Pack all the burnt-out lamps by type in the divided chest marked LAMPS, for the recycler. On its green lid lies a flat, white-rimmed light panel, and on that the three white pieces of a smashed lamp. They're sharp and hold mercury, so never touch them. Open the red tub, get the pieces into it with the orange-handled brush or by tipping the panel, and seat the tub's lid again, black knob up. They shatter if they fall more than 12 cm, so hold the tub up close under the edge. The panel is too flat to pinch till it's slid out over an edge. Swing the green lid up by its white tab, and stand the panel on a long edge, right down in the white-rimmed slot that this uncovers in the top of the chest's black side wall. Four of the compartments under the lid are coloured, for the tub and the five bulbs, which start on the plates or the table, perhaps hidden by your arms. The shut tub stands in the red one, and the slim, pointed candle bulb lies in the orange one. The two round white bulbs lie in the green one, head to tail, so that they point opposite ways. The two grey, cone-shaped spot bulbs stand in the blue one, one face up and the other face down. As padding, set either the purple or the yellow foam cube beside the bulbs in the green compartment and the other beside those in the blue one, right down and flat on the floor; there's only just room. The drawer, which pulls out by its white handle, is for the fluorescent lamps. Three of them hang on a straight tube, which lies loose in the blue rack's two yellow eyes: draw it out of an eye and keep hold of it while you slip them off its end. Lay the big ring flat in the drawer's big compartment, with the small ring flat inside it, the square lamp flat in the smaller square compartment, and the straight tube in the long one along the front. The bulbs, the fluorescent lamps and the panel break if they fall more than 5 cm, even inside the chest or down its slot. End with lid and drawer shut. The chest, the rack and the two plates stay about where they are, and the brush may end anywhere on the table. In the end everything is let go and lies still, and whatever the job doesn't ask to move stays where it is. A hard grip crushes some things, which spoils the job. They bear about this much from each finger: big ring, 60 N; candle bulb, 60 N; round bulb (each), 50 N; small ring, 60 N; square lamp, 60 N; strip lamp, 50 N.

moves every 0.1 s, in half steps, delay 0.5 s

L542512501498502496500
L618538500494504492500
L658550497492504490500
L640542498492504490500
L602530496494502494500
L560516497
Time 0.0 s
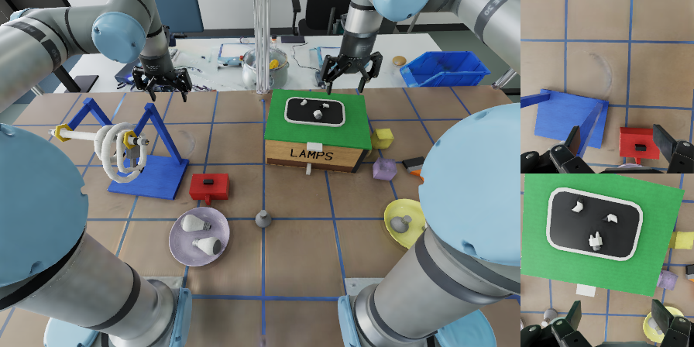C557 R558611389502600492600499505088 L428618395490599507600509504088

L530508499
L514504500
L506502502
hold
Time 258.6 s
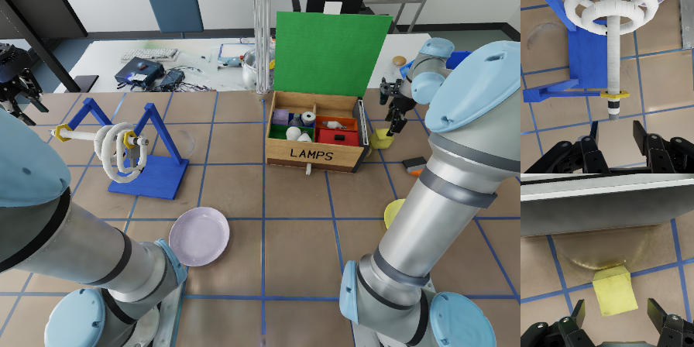C557 R621668408500600500524500597080 L352603364500600500485500401046

R502502502500590500500
R502500502500588500500
R502500502500586500500
R502500502500582500500
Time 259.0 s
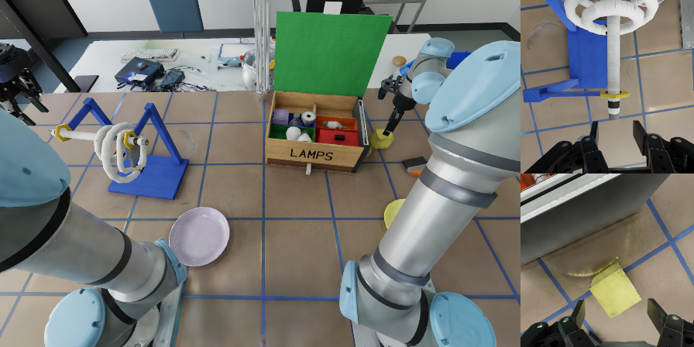C557 R621668408500600500558500581080 L352603364500600500485500401046

R502500502500576500500
R502502502500570500500
R502502502500562500500
R502502502500554500500
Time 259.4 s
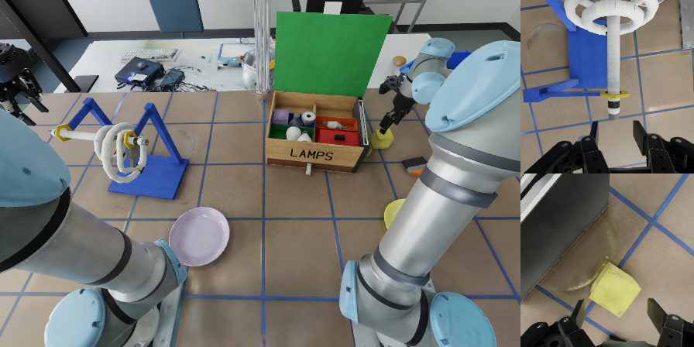C557 R622668408500600500581500558080 L352603364500600500485500401046

R502502502500542500500
R502502502500530500500
R502500502500520500500
R500500502500510500500
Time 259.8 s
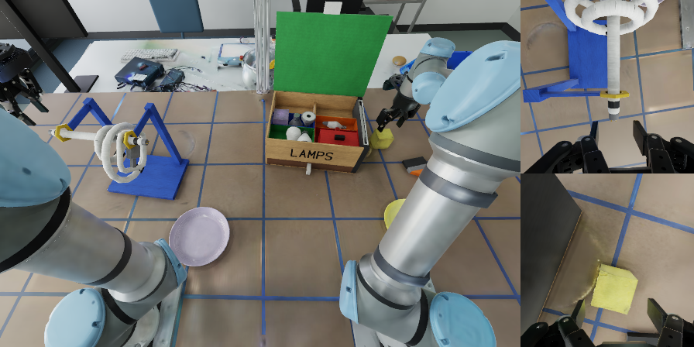C557 R622668408500600500597500524080 L352603364500600500485500401046

hold
hold
hold
hold
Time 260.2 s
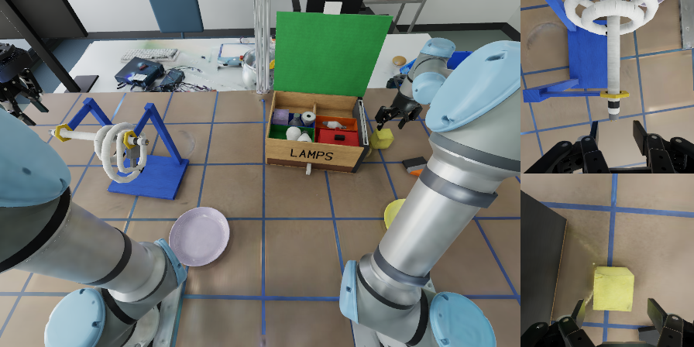C557 R622668408500600500600500505080 L352603364500600500485500401046

hold
R500502502500494500500
R500502500500484500500
R500502500500474500500
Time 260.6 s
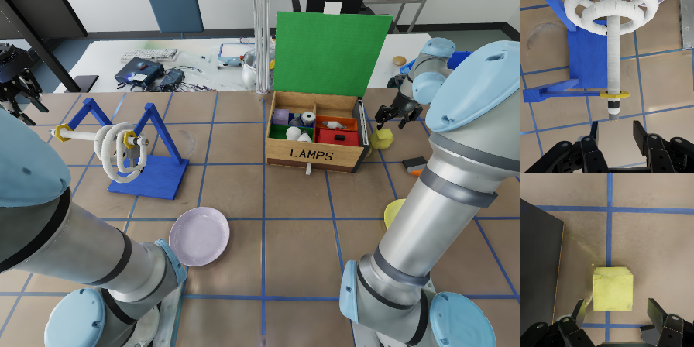C557 R622668408500600500600500502080 L352603364500600500485500401046

R500500500500462500500
R500500500500452500500
R500500500500444500500
R500500500500436500500
R500500500500428500500
R500500500500422500500
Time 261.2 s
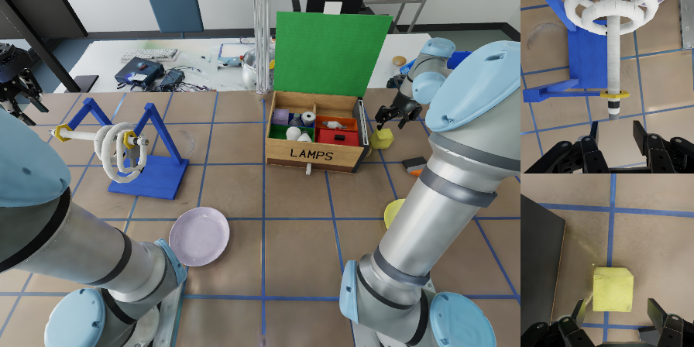C557 R622668408500600500600500506080 L352603364500600500485500401046

R500500500500416500500
R500500500500412500500
R500500500500410500500
R500500500500410500500
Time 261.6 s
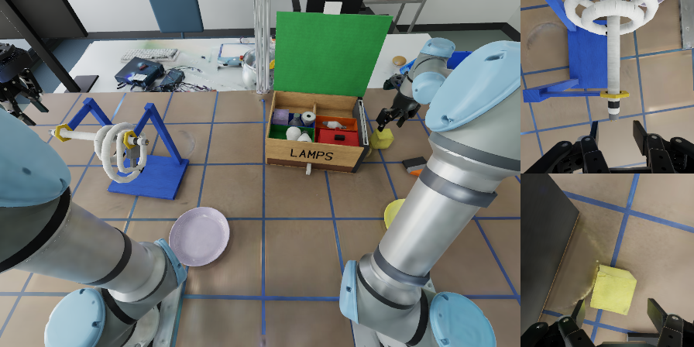C557 R622668408500600500596500529080 L352603364500600500485500401046

R500500498500410500500
R500498498500412500500
R500498498500414500500
R500498498500418500500
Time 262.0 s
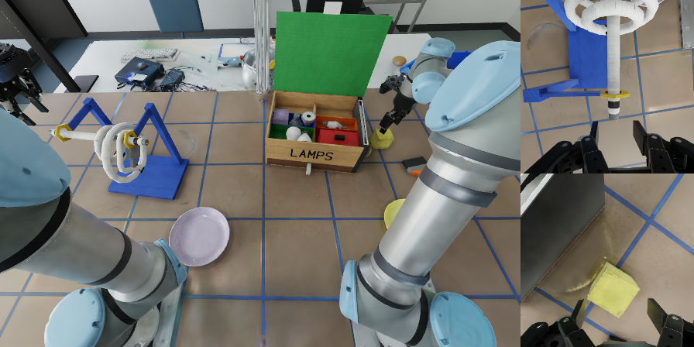C557 R622668408500600500583500556080 L352603364500600500485500401046

R500498498500422500500
R500498498500430500500
R500498500500438500500
R500498500500446500500
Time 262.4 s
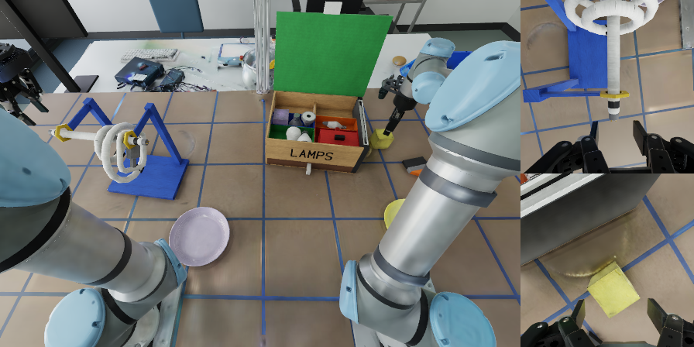C557 R622668409500600500552501585080 L352603364500600500485500401046

R500498500502458500500
R500498500502470500500
R500498500502480500500
R500498498500490500500
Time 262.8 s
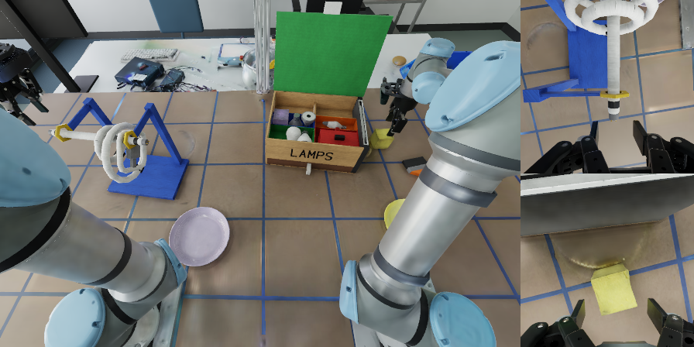C557 R622668408500600499522501598080 L352603364500600500485500401046

hold
hold
hold
hold
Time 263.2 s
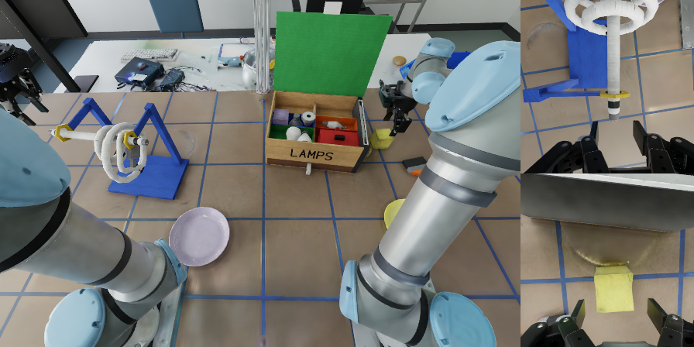C557 R622668409500600500503500600080 L352603364500600500485500401046

hold
hold
hold
hold
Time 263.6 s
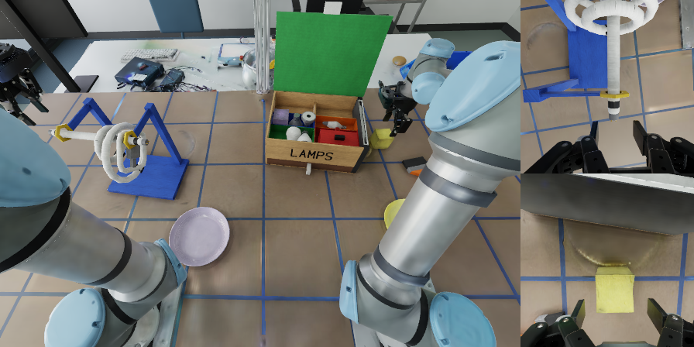C557 R622668408500600499500501600080 L352603364500600500485500401046

hold
hold
R498514500
R498526500
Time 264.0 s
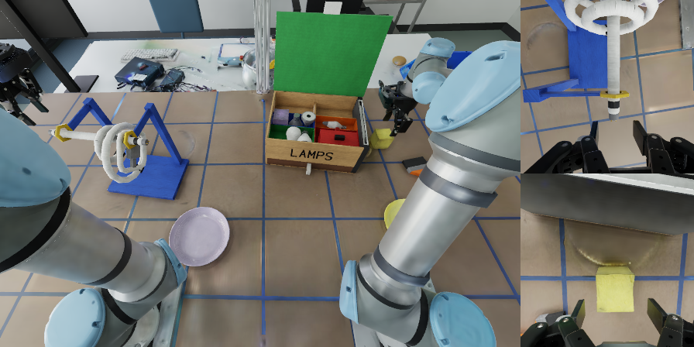C557 R622668408500600499500501600080 L352603364500600500485500401046

R498538502
R496550500
R496554498
R494552498
R494546498
R496540498
R496534498
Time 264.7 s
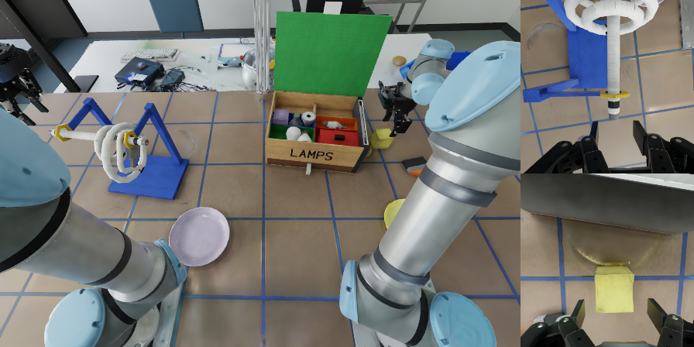C557 R622669409500600500500500600080 L352603364500600500485500401046

R496528498
R496520498
R496516498
R498512498500498500460
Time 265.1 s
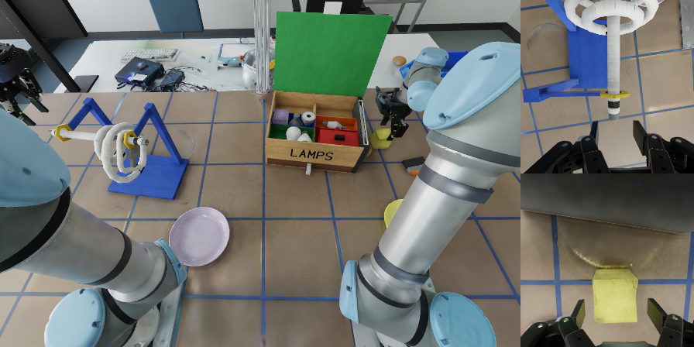C557 R622675409500600500500500600080 L352603364500600500485500401046

R498508498500498500460
R498508498500498500460
R498506498
R498506498500498500460
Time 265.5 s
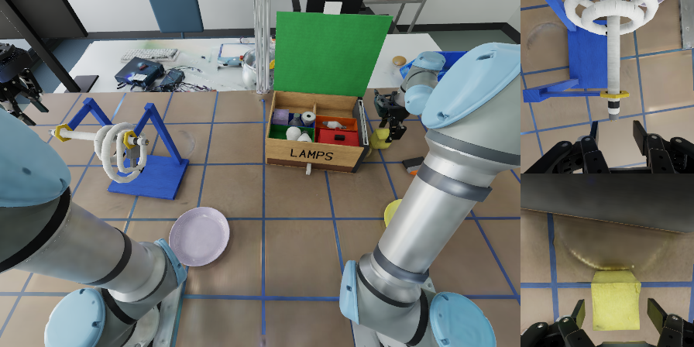C557 R622678409500600500500500600080 L352603364500600500485500401046

R498504498500500500460
R498504498500500500460
R498502500500500500460
R500500500500500500460
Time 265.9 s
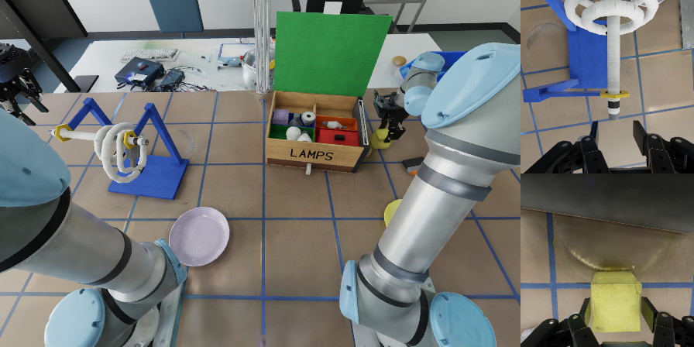C557 R622678409500600500500500600059 L352603364500600500485500401046

hold
hold
hold
hold
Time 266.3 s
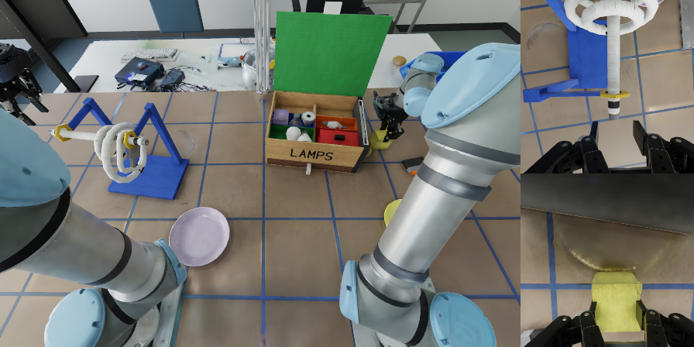C557 R621679408500600500499500600048 L352603364500600500485500401046

R496452500
R494406500500502500490
R478364498500508500490
R462334499500514500490
R448322497500520500490
R456360497500516500490
R450360495502518500490
R446356495502518500490
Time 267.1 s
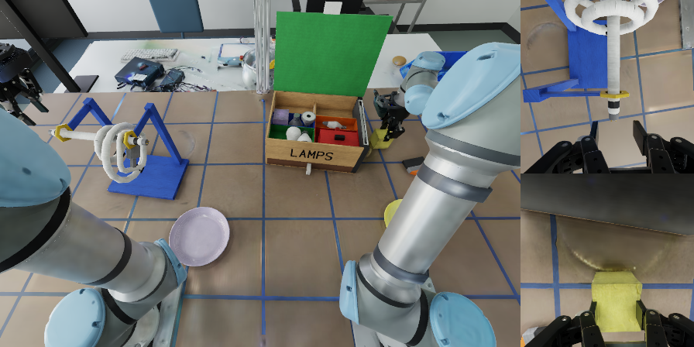C557 R621675408500600500499500600048 L352603364500600500485500401046

R440342495502522500490
R450372497502518500490
R464408497500512500490
R480444498500506500490
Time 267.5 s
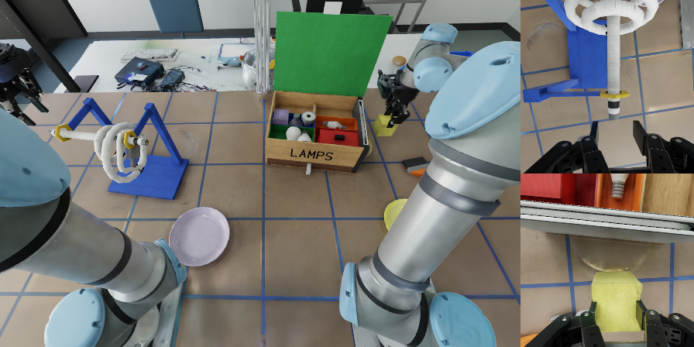C557 R617658408500600499505501600048 L352603364500600500485500401046

R490470500
R496482500
R498488502
R500492502
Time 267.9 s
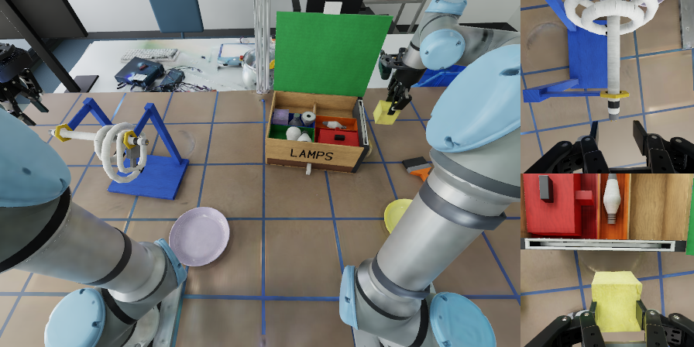C557 R610642407500600499513501599048 L352603364500600500485500401046

R500496500
hold
hold
hold
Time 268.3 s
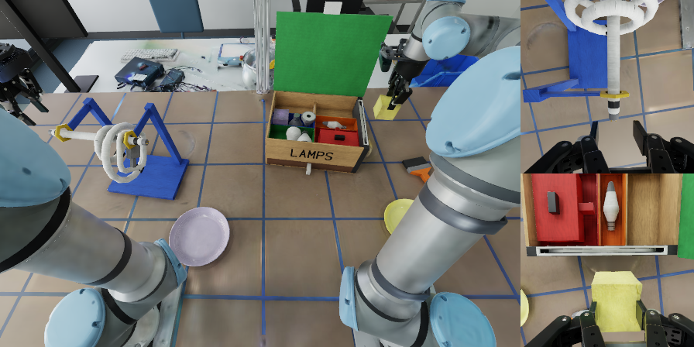C557 R608636407500600499515501599048 L352603364500600500485500401046

R474504504
R406506516
R306508523
R198510523
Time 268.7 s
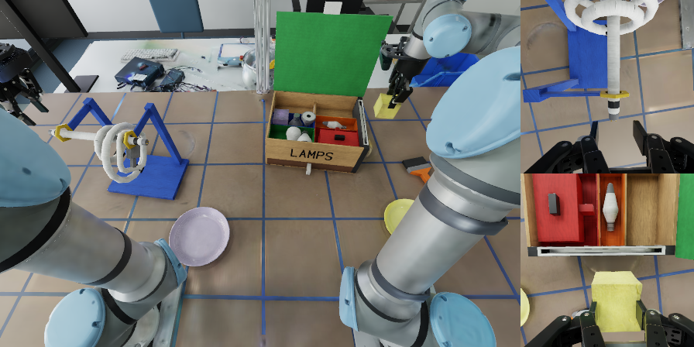C557 R608635407500600499516501599048 L352603364500600500485500401046

R234508517
R298506507
R252508488
R191508463
R231508465
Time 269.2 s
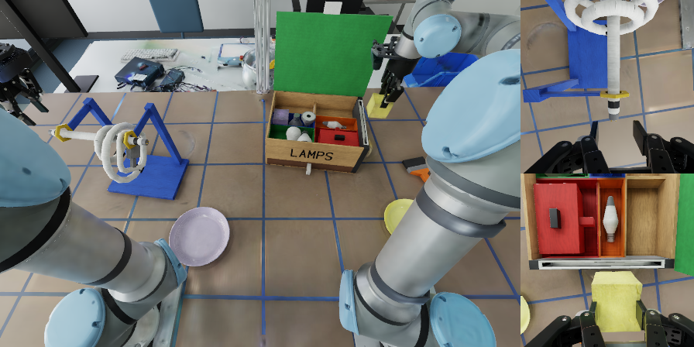C557 R598635409500600500515500599048 L352603364500600500485500401046

R295508470
R279508450
R271508436
R285508432
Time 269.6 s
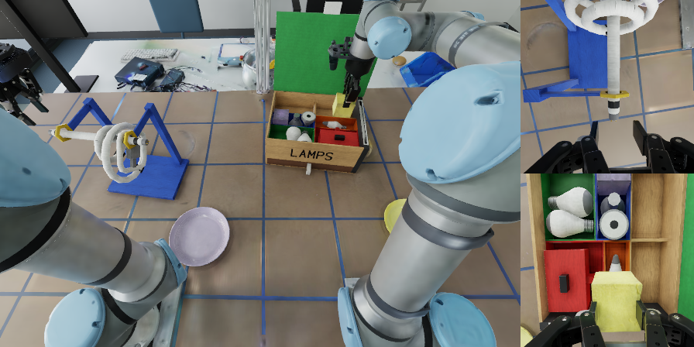C557 R567635410500600500515500599048 L352603364500600500485500401046

R337506445
R395504462
R444504479
R474504490
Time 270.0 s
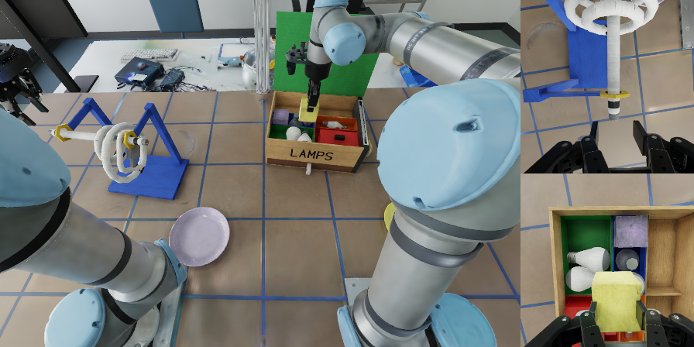C557 R537636406500600500515500599048 L352603364500600500485500401046

R488504496
R494504498
hold
hold
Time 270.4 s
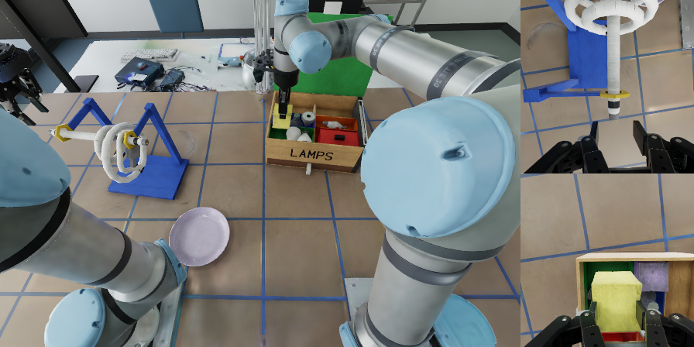C557 R516636399500600500515500599048 L352603364500600500485500401046

hold
hold
hold
hold
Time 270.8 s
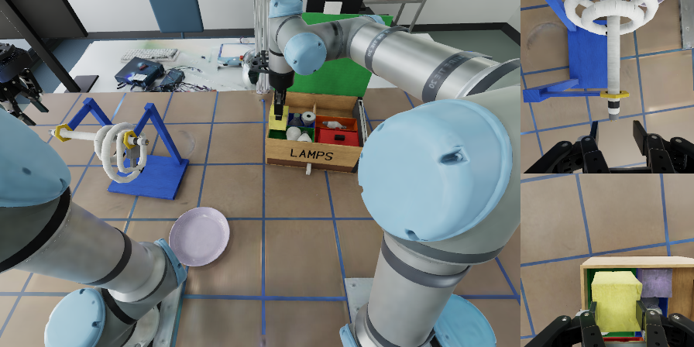C557 R513636398500600500515500599048 L352603364500600500485500401046

R504510502
R504522502
R504534500
R504544500
R504544500
R504546500
R502546500
R502548498
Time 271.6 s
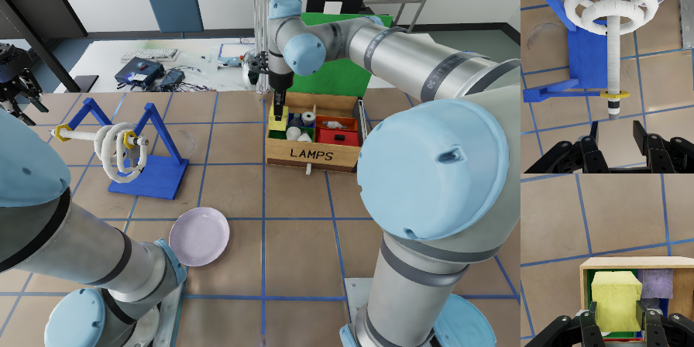C557 R513638398500600500515500599048 L352603364500600500485500401046

R500550498
R500546498
R500546498
R500546500
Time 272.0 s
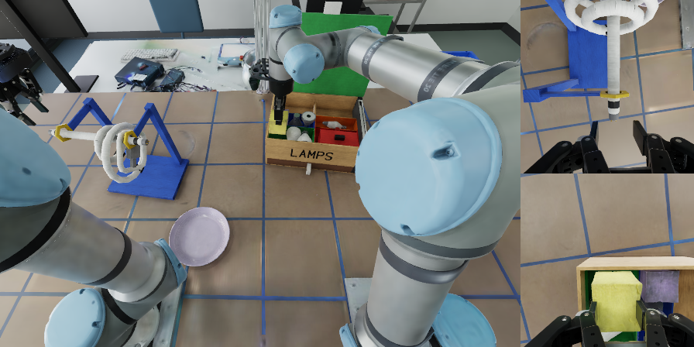C557 R514643398500600500515500599048 L352603364500600500485500401046

R500548500
R500550500
R500544500
R500540498
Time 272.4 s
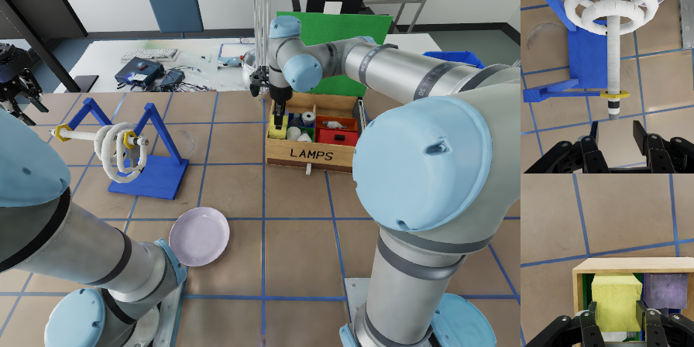C557 R514648398500600500515500599048 L352603364500600500485500401046

R502534498
R502528498
R500522498
R500516500
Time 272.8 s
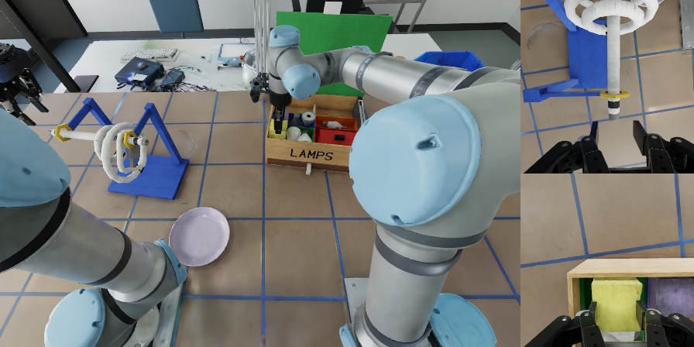C557 R514653398500600500515500599048 L352603364500600500485500401046

R500510500
R500506500500500500525
R500504498500500500525
R500504498500500500525
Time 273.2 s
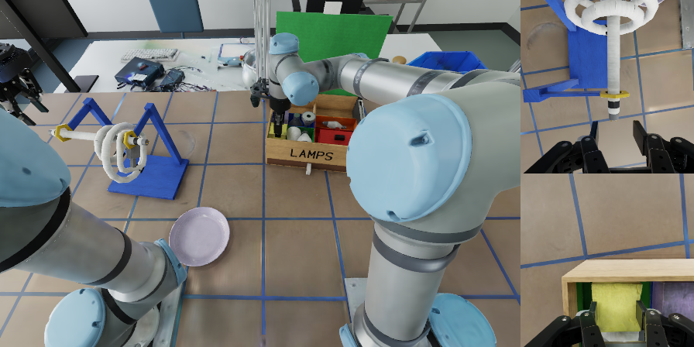C557 R514658398500600500515500599048 L352603364500600500485500401046

R500502498500500500525
R500502500500500500520
R500500500500500500506
hold
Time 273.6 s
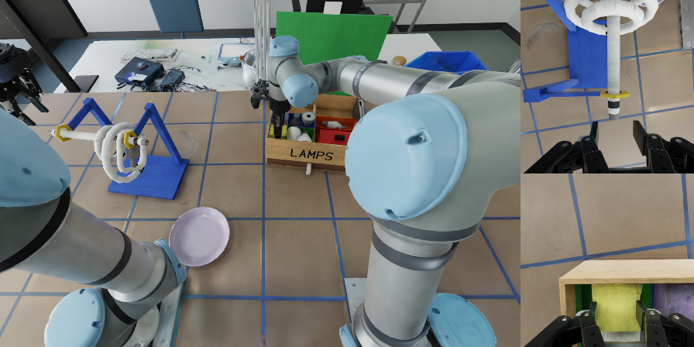C557 R514659398500600500515500599048 L352603364500600500485500401046

hold
hold
hold
hold
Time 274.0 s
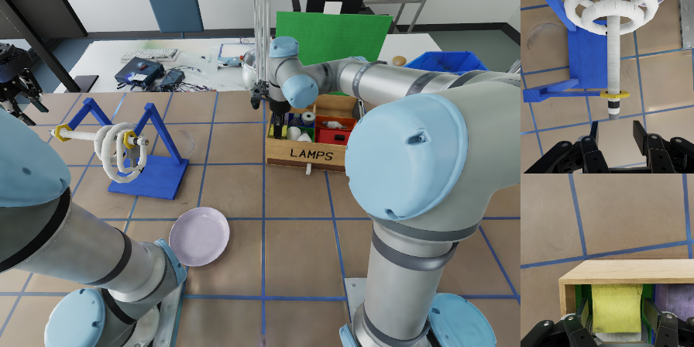C557 R514659398500600500515500599072 L352603364500600500485500401046

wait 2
R500462500
R500424500
R504410496502486498466
R508404492506470496466
R508430492506470496466
R506452492504476496490
R502472496502484498479
R500484498502492498494
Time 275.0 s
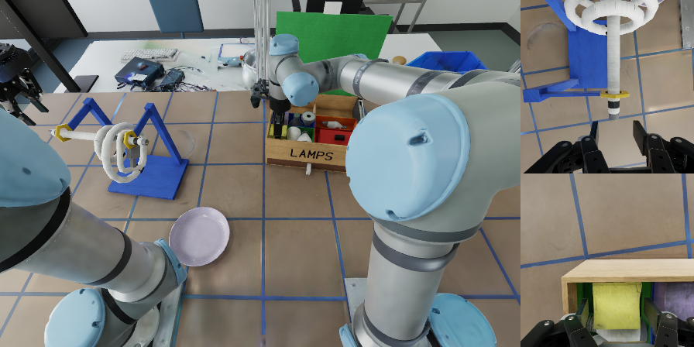C557 R514658398500600499515501599072 L352603364500600500485500401046

R500490500
R500492500
R500494500
hold
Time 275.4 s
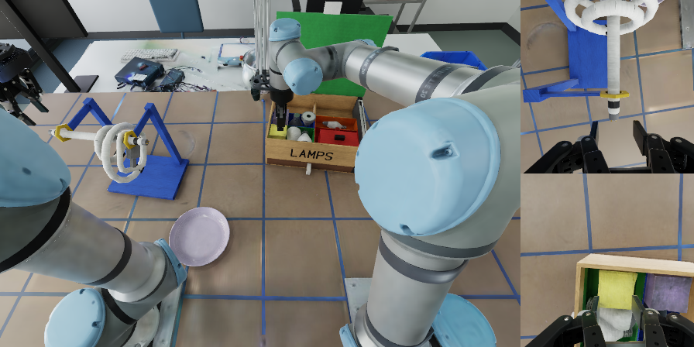C557 R515648397502600501505499600041 L352603364500600500485500401046

hold
hold
hold
hold
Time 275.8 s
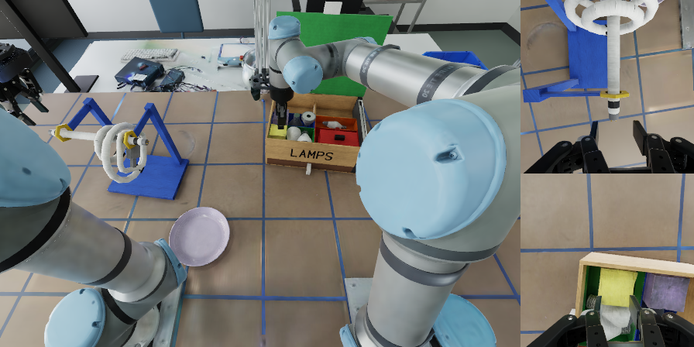C557 R515646397502600501502499600038 L352603364500600500485500401046

hold
R504502496500494500500
R508502490502486500500
R516500484502476500500
R524500478504466500500
R532498471506456498500
R537498463508448498500
R541498457510440496500
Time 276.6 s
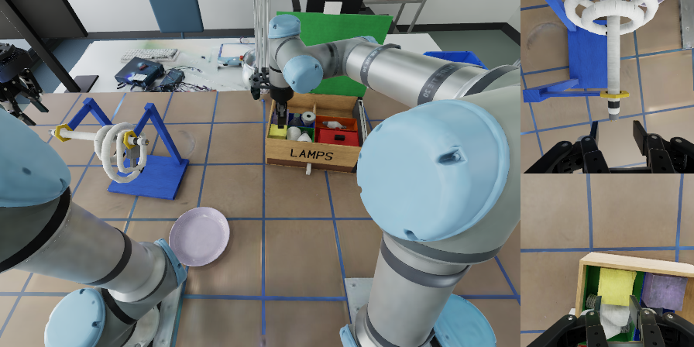C557 R515646397502600502502498600038 L352603364500600500485500401046

R545500451510432494500
R549502445510426494500
R553502439510422492500
R555504435512420490500
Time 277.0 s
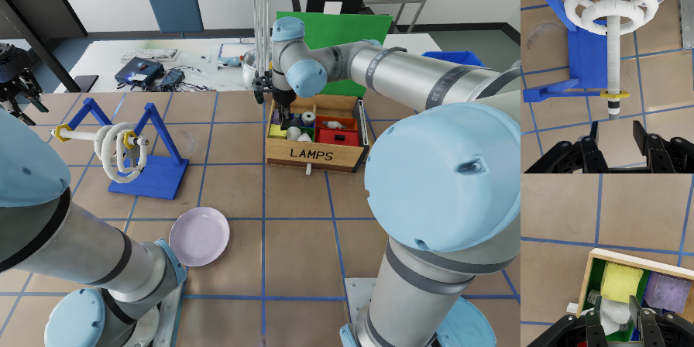C557 R517646394502600504489496599038 L352603364500600500485500401046

R555506431512418488500
R555508429512416486500
R555510427512416486500
R553512427512418484500
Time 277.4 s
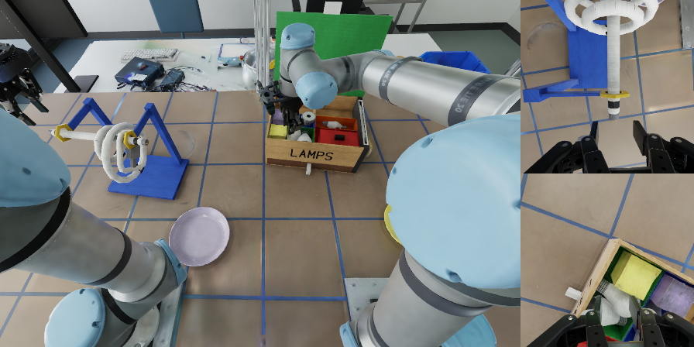C557 R522645389502600509463493592038 L352603364500600500485500401046

R551514427510422484500
R547516429510426484500
R545516433510432484500
R541516437508436484500
